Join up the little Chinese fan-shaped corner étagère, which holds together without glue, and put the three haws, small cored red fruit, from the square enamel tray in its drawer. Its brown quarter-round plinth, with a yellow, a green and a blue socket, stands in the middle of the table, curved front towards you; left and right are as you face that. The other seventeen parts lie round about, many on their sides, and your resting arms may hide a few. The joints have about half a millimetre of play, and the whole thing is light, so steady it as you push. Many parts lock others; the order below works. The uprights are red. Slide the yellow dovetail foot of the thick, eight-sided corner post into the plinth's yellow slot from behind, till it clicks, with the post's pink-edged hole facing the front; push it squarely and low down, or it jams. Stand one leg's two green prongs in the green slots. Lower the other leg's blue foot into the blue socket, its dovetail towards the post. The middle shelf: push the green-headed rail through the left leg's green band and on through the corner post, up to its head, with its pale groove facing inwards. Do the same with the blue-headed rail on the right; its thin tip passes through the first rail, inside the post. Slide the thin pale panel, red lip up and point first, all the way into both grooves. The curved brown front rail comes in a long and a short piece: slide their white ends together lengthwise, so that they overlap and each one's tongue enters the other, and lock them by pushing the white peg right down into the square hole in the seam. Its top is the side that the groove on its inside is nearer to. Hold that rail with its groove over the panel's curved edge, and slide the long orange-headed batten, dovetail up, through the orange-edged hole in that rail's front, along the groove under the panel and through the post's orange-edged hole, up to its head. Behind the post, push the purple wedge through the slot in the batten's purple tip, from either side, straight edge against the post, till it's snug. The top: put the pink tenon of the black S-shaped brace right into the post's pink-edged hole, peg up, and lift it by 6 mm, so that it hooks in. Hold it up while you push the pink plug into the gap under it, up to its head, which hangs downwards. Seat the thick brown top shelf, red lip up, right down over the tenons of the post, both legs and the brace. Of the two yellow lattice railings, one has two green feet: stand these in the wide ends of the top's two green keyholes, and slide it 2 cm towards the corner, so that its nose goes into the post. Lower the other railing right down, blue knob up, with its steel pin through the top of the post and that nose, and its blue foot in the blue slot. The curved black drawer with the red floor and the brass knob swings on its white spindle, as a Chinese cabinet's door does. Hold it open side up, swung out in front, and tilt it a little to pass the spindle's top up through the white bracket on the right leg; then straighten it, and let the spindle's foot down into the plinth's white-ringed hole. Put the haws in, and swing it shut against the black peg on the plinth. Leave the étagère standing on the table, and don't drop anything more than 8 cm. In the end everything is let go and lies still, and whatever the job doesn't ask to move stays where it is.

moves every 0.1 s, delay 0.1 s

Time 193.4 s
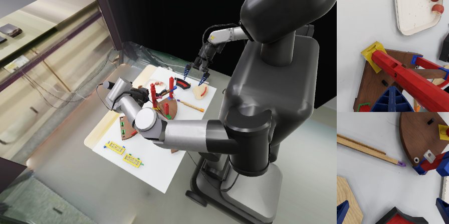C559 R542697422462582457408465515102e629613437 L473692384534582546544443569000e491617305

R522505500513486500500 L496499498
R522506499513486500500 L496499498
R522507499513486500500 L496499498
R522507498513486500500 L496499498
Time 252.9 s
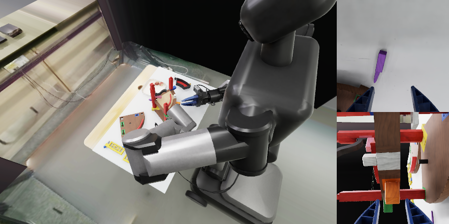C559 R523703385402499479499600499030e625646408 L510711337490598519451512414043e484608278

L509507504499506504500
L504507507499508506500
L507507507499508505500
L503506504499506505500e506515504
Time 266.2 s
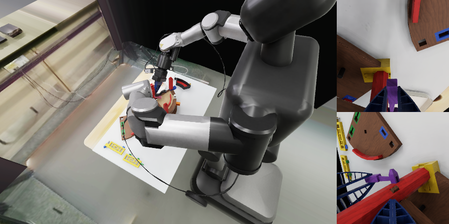C559 R481695395466573440538569562000e557607427 L471703379503596529401498517011e486605303

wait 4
L501500504
L502500509
L503499511
L503499510
L502499506
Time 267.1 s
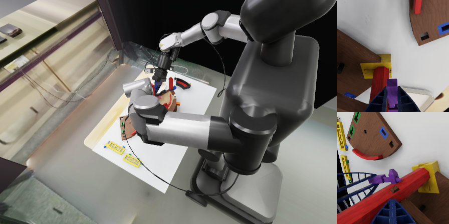C559 R481695395466573440538569562000e557607426 L472703382503596529402498517011e487606306

L501499506
L501499507
L501499507
L501499506
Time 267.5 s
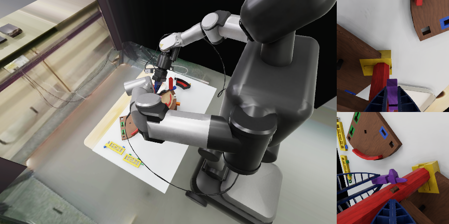C559 R481695395466573440538569562000e557607426 L473703385503596529402498517011e488606308

L501499507
L501499507
L501499505
L500499503
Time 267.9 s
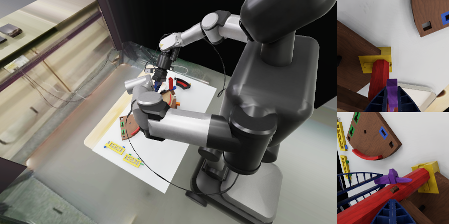C559 R481695395466573440538569562000e557607427 L473703386503596528401498517011e489607310

L501499502
L501499502
L500499502
L500499502
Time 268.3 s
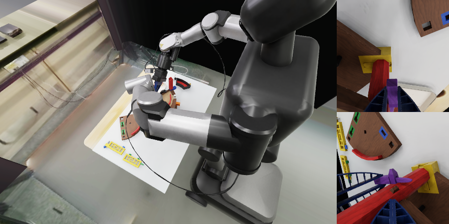C559 R481695395466573440538569562000e557607427 L473703386503596528402498517011e489607310

L500499502
L500499502
L500499502
L500499502
L500499502
L500499502
L500499502
R505494513 L500500501
R509488526 L500500500
R505492522 L500501497
R500497511 L500502496498500500514
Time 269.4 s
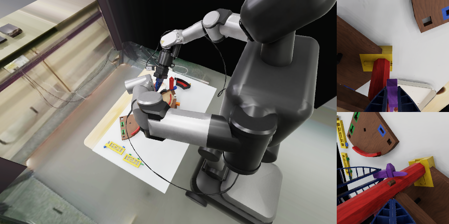C559 R483693399467572439539569561000e558606428 L474702388503595530402498517011e489607310

R499500502 L499502496498500501510
R499500503 L499502496498500501507
R499500503 L499502495
R499500502 L499503495
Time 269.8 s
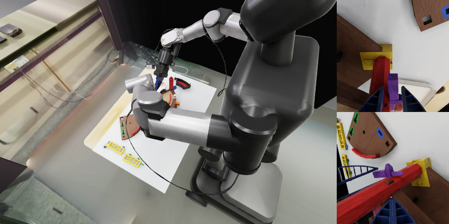C559 R483692401466572440539569561000e559606429 L474702388503595530401498517021e489606310

R499500502 L499503495
L499489490
L499474486
L496481489
L495488488498496499513
